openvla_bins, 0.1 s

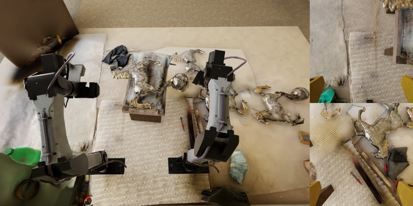R 264 -82 768, 23 8 97, 84 49 -24, 94. L -308 -54 678, 1 -1 100, 100 0 -1, 94. Camera 1026, -1 -47 -88

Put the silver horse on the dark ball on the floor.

134 126 136 129 134 141 255 128 128 128 128 128 128 255
